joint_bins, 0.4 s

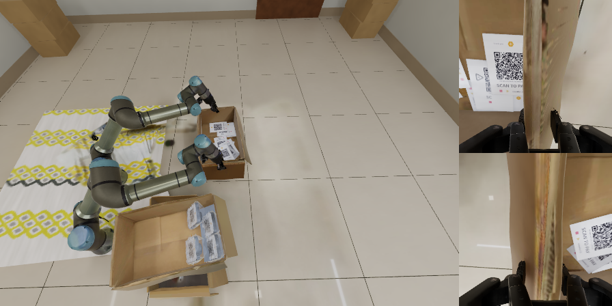R joints 105 -47 56 -119 -96 17, 798 121 187, 34 -1 -94, 3 100 0, 44. L joints 110 -44 52 -122 -99 18, 802 611 192, 42 1 -91, -2 100 0, 33. Camera 781 -407 1227, 5 51 -86, 99 -13 -2

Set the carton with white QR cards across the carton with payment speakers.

128 128 127 129 128 128 9 128 127 128 129 128 128 0
